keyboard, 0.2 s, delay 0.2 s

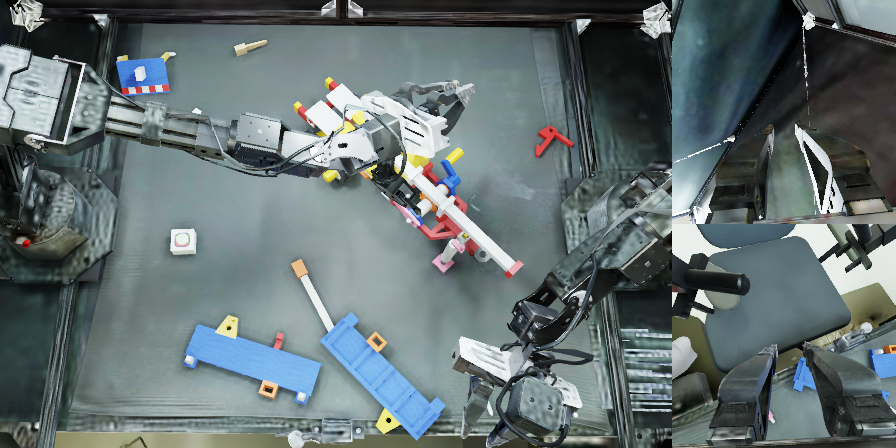R 178 813 33, -37 64 -68, -92 -13 38, 25. L 164 700 452, 84 18 51, -50 59 63, 20. Camera 993, 0 93 35, 100 0 0

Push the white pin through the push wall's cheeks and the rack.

R> d9 f16 w9 i6 q6 l1 x1 L> a12 f20 s14 k6 q6 l1 x1
